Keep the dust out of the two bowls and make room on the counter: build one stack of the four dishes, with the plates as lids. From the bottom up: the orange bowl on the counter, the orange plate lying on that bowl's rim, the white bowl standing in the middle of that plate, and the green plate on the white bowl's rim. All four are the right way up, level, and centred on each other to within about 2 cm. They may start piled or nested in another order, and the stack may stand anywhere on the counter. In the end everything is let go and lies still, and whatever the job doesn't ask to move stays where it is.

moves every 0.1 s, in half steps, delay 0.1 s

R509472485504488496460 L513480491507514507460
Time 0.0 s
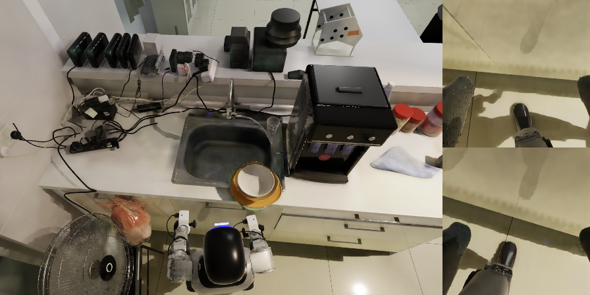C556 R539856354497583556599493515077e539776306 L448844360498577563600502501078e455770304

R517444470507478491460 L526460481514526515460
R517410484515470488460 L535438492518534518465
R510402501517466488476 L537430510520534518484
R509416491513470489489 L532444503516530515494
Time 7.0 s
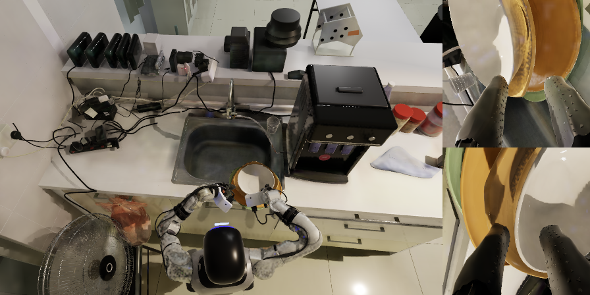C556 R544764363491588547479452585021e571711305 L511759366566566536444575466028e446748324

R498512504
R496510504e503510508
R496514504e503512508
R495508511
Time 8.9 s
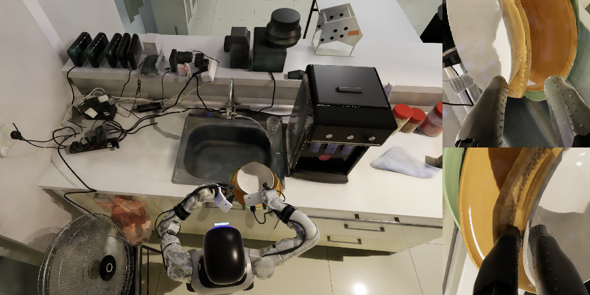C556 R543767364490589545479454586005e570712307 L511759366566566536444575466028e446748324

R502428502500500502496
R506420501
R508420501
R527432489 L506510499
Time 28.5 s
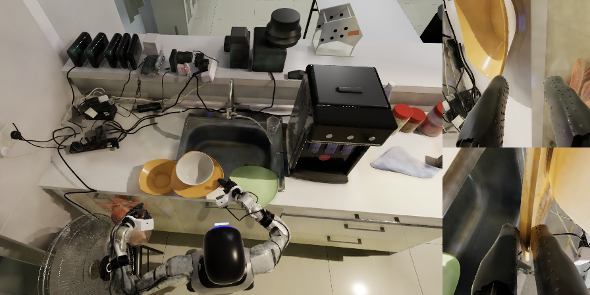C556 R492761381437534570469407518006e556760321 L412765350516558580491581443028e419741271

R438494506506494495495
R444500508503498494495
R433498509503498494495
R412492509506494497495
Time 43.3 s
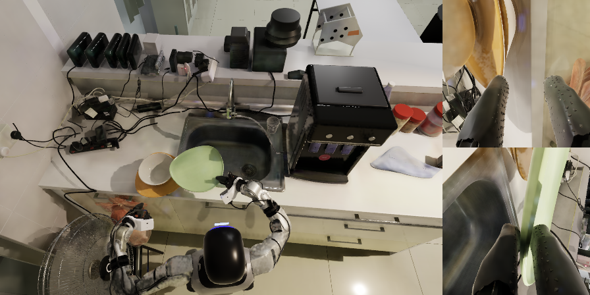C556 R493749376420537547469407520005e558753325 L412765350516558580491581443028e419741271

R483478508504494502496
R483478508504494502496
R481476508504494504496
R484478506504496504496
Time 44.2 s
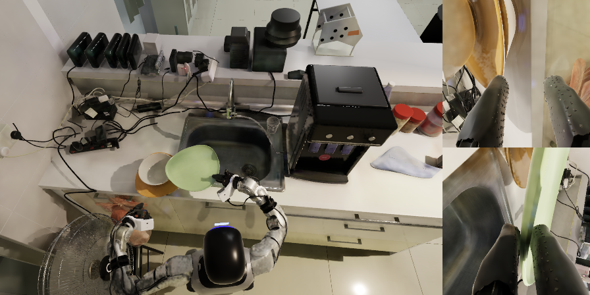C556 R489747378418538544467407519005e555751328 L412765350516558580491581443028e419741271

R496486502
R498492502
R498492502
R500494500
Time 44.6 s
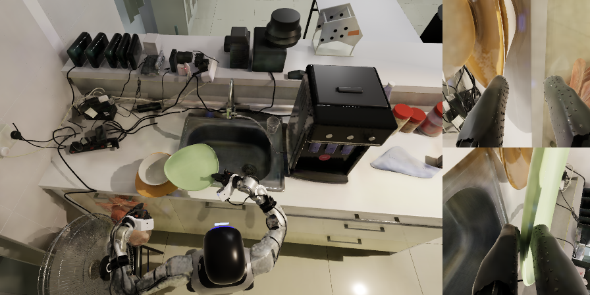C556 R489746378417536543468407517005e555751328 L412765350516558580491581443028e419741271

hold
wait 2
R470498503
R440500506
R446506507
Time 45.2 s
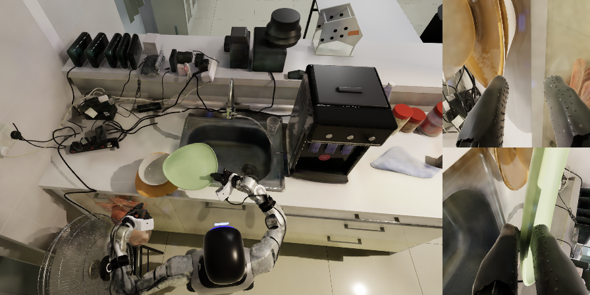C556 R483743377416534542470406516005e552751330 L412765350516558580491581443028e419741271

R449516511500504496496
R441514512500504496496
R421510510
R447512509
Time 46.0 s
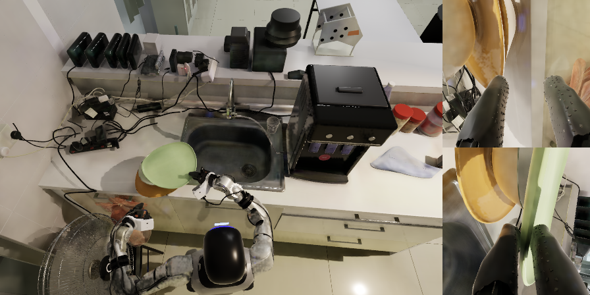C556 R462745380416534543471406517005e535749335 L412765350516558580491581443028e419741271

R455516511501504494496
R457516512502504496496
R452514507
R460512504
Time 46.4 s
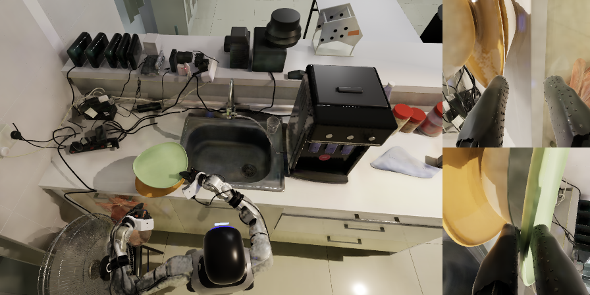C556 R453746381416534543471406519005e527747336 L412765350516558580491581443028e419741271

R470516505504502496496
R476518504504502496496
R480518502504500496496
R484512502506500495496
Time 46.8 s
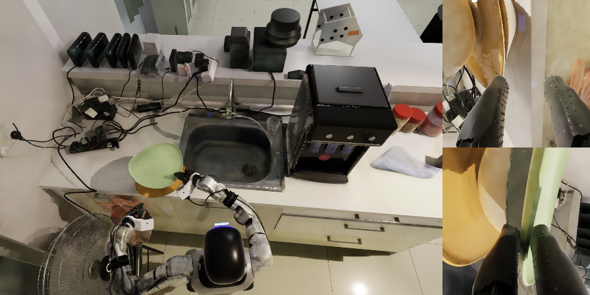C556 R447749382417534544471406519005e522745335 L412765350516558580491581443028e419741271

R488508499506498495496
R492512497506498495496
R494516497504498496496
R496518496
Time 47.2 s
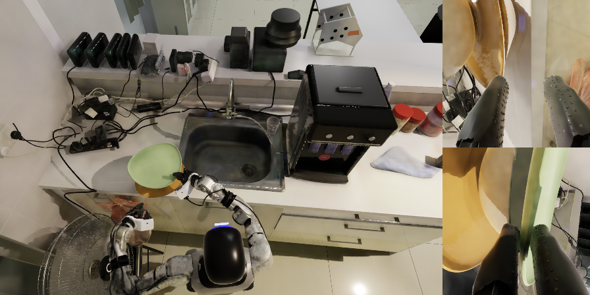C556 R446750382417534544471406519005e521745335 L412765350516558580491581443028e419741271

R498518496
R495512494504498496496
R495506494504498496496
R497506494504498496496
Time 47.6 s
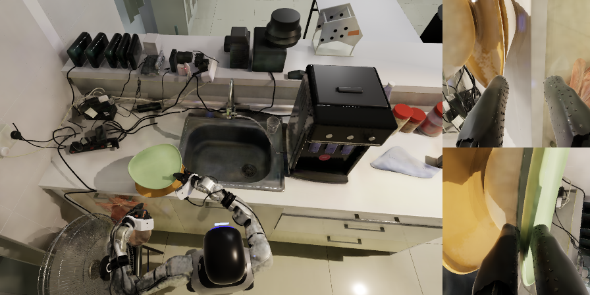C556 R446751382417535544471406519005e521746335 L412765350516558580491581443028e419741271

R495506494
R495504494
R498504496
hold
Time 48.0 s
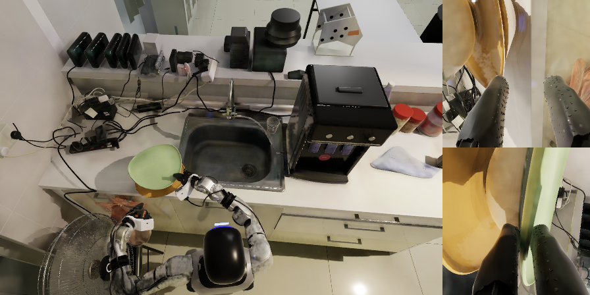C556 R446752382418535544470406518005e521746335 L412765350516558580491581443028e419741271

hold
hold
hold
hold
R500500500500500500524
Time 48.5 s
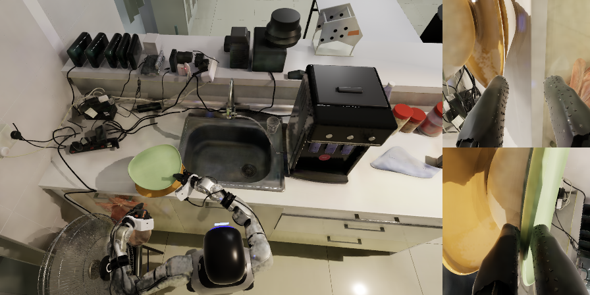C556 R446752382418535544469406517005e521746335 L412765350516558580491581443028e419741271

R500500500500500500524
R502502500500500500517
R502506502
R502506500
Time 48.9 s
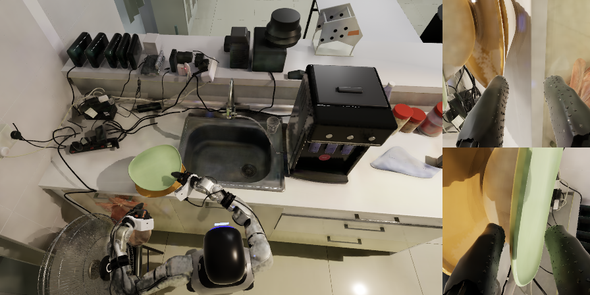C556 R445751381417534544470406516028e521746335 L412765350516558580491581443028e419741271

R502508502
R502506502
R520496494
R537488484
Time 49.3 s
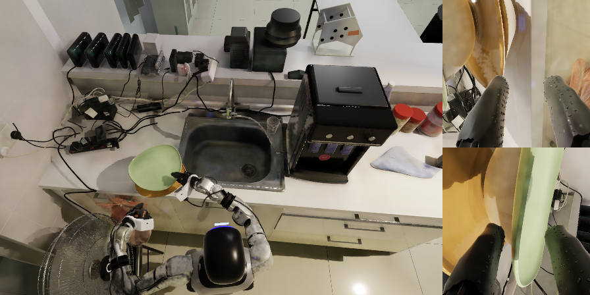C556 R446752381417535543469406516028e522746335 L412765350516558580491581443028e419741271

R528484483
R528470479
R534464477
R538458476
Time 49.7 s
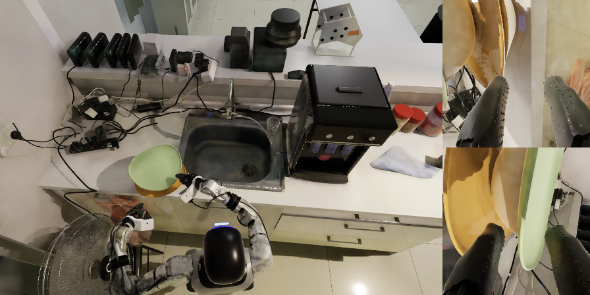C556 R452750378417535544469406516028e526749335 L412765350516558580491581443028e419741271

R532454479
R519470486
R507486493
R502496498
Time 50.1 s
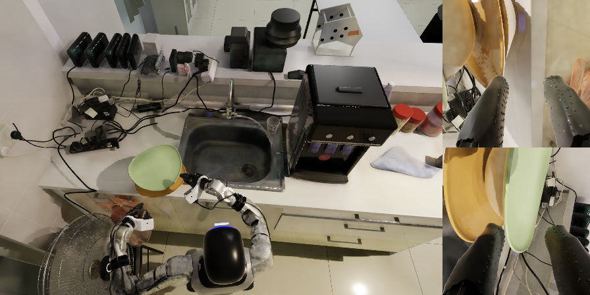C556 R456744375417534544469406515028e531749335 L412765350516558580491581443028e419741271

hold
hold
hold
hold
hold
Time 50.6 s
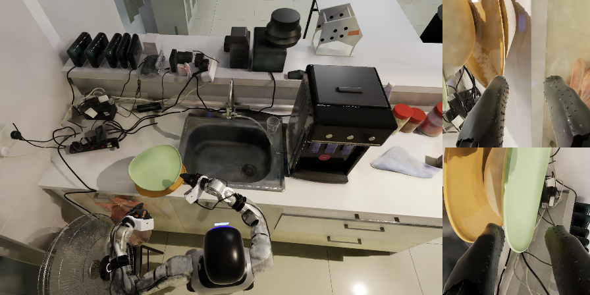C556 R457743375417534544469406516028e531749335 L412765350516558580491581443028e419741271

hold
hold
hold
hold
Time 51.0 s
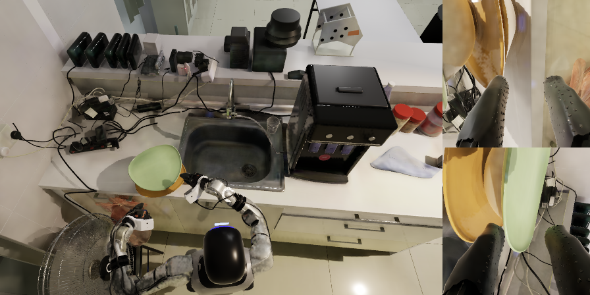C556 R457743375417534544470406516028e531749335 L412765350516558580491581443028e419741271

hold
hold
hold
hold
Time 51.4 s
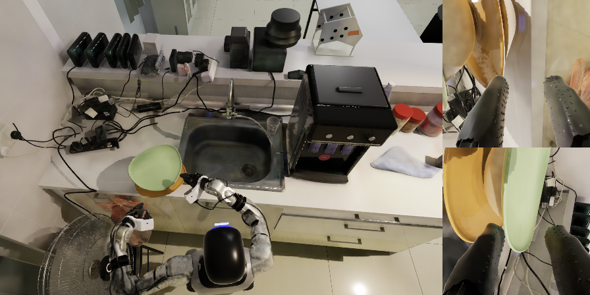C556 R457743375417534544470406516028e531749335 L412765350516558580491581443028e419741271

done
